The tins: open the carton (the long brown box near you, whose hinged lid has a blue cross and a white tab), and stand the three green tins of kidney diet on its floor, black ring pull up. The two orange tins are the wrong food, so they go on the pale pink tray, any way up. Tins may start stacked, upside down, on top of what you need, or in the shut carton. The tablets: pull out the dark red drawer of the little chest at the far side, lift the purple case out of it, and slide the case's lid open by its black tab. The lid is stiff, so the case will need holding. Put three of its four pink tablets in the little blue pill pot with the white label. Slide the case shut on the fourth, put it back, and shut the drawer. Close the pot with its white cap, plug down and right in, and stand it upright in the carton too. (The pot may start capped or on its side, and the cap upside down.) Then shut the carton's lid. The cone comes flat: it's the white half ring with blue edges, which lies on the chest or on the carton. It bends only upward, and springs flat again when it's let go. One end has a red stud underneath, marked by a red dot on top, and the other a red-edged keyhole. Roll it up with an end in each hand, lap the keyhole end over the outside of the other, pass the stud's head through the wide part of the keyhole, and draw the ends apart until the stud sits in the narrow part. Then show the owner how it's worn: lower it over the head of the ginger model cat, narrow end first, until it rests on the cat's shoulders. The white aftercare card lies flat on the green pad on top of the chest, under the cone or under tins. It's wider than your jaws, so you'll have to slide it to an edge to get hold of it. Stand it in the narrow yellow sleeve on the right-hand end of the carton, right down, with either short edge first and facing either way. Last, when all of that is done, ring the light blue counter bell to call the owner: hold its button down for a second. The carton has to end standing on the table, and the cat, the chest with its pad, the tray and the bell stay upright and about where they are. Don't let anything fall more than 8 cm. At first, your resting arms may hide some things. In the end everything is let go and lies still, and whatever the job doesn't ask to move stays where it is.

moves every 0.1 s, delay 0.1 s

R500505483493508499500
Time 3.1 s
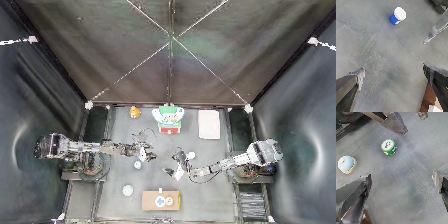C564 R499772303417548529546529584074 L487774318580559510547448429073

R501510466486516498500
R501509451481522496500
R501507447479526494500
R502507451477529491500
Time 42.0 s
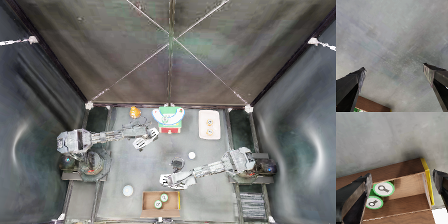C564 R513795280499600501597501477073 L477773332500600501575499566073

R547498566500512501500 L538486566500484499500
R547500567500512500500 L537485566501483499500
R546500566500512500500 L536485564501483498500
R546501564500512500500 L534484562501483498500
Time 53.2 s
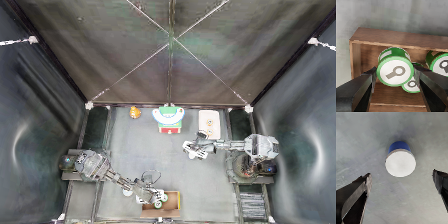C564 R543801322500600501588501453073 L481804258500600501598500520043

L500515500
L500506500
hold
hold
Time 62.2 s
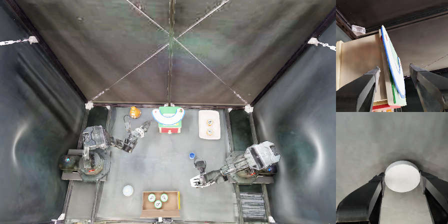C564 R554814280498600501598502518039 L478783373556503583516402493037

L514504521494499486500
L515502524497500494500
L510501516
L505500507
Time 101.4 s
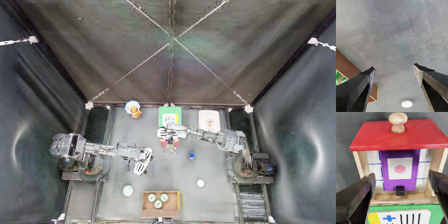C564 R508789347500600509400500499064 L478786300519598492538500592049

R500498500
hold
R499498500
R500498500
R500498500
R500498500
R499498501
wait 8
R499504500
R500511501
R501517500
R503522500
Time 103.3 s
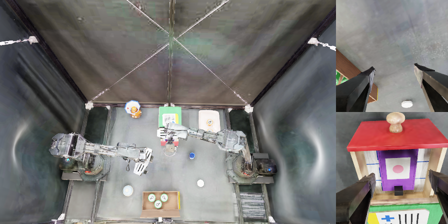C564 R507789347498599510400498499064 L478786300519598492538500592049

R504524500
R504526500499501497500
R505523499499501496500
R505518499499501497500
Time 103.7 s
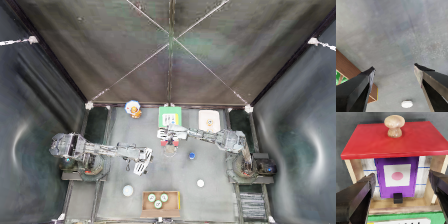C564 R507793348497599510400497499064 L478786300519598492538500592049

R505514499499501497500
R505512499
R505512499
R505513499499500497500
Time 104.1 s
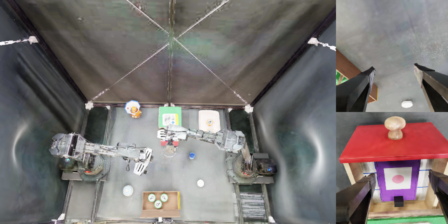C564 R507795348497599510400497499064 L478786300519598492538500592049

R503509499
R502506500
R501503500
hold
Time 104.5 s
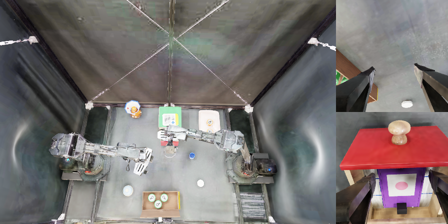C564 R508797347499600510400499500064 L478786300519598492538500592049

hold
hold
R500500500500501500475
R501501501500501500475
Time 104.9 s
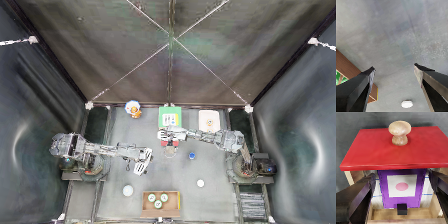C564 R508797347500600510400500500059 L478786300519598492538500592049

R500500500500500500485
R500500501500500500487
R501500501500500500487
R500500500500500500487
R500494499
R499489498501500502490
R497486498
R495482498501500503490
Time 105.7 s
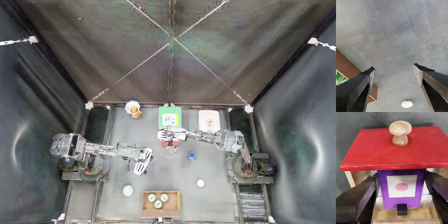C564 R508797347500600510400500500053 L478786300519598492538500592049

R494473498501500504490
R493464498501500504490
R494455495501498504490
R496449493501497505490
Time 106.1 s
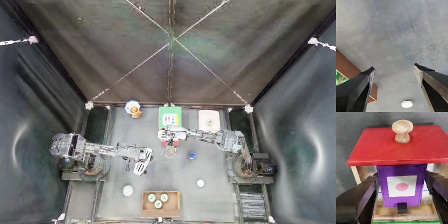C564 R509794347501600509400501501053 L478786300519598492538500592049

R508458474501487505490
R521472456501479504490
R531486438500471502490
R536493429499468501490
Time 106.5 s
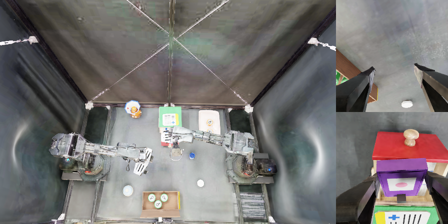C564 R515785338498600509401500484053 L478786300519598492538500592049

R538494428499468502490
R540496429499468501490
R539500430500466501490
R539504430500465501490
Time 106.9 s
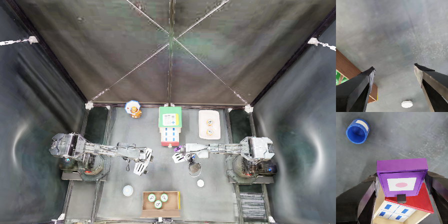C564 R529784314495600507415500447053 L478786300519598492538500592049

R531530446500463500490 L519503503500499499500
R523555462500462499490 L537506505500498498500
R512562485500470500490 L556510505
R506559498500478500490 L566513505
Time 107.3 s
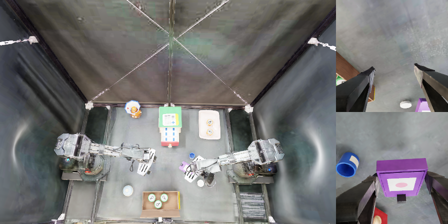C564 R538796297492600504447500415053 L484788300518598492538500592049

R502543500500488500490 L571516505
R501532501500494500490 L573516505
R501525501 L570515505
R502524501 L567513505
